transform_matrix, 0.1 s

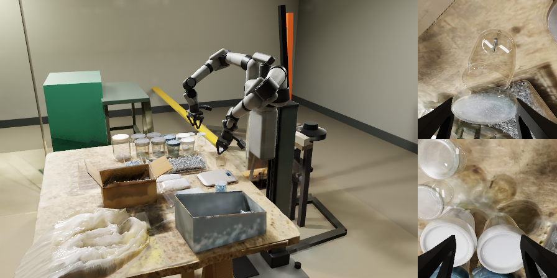R 270 -294 153, -9 -3 -100, -16 99 -2, 60. L 223 -4 98, 16 -36 -92, 64 75 -18, 55. Camera 917 1698 831, -32 -88 -34, -94 34 0
right matrix: -0.982 -0.164 -0.091 0.270 -0.162 0.986 -0.032 -0.294 0.095 -0.017 -0.995 0.153; gripper: 0.060
left matrix: -0.752 0.640 0.157 0.223 0.561 0.747 -0.357 -0.004 -0.346 -0.181 -0.921 0.098; gripper: 0.055

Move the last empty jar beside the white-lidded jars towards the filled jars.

right matrix: -0.978 -0.188 -0.092 0.269 -0.185 0.982 -0.034 -0.304 0.096 -0.016 -0.995 0.153; gripper: 0.068
left matrix: -0.754 0.639 0.153 0.222 0.562 0.748 -0.353 -0.006 -0.340 -0.180 -0.923 0.095; gripper: 0.045
